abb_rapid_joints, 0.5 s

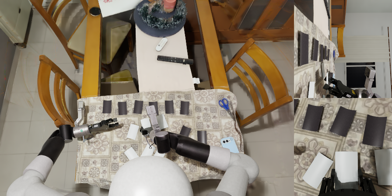R joints 45 33 -76 -109 104 23 -65, 400 0 46, 49 26 -83, 27 -95 -14, 47. L joints -33 52 65 -64 -107 49 -61, 410 165 111, 25 -97 -1, 1 0 100, 69. Camera 75 1 1243, 38 0 -92, 0 -100 0
T_ROB_R: MoveAbsJ [45.4,32.6,-76.4,-108.9,104.0,23.1,-64.6], vmax, fine, tool0;
T_ROB_R: g_MoveTo 47.5;
T_ROB_L: MoveAbsJ [-33.4,52.3,64.6,-63.8,-106.6,49.0,-60.7], vmax, fine, tool0;
T_ROB_L: g_MoveTo 68.6;

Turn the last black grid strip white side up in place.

T_ROB_R: MoveAbsJ [46.7,27.7,-79.9,-105.2,102.4,25.4,-70.2], vmax, fine, tool0;
T_ROB_R: g_MoveTo 42.3;
T_ROB_L: MoveAbsJ [-33.6,52.3,64.6,-63.6,-106.6,49.0,-60.7], vmax, fine, tool0;
T_ROB_L: g_MoveTo 69.0;
